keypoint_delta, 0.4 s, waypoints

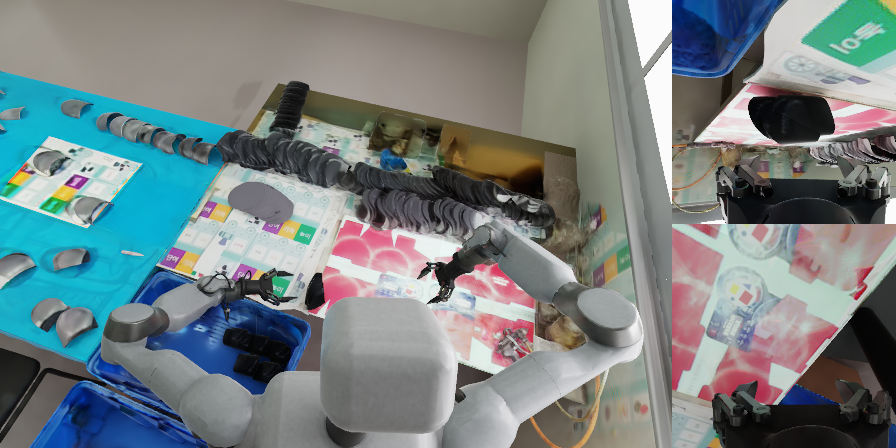R 293 1134 512, -49 86 -11, 20 0 -98, 89. L -133 1228 570, 92 34 19, -20 -1 98, 88. Camera 1332, 1 83 56, 100 -1 0

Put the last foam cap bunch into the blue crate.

R500500500501500496499500504 L544558505498501504500500495
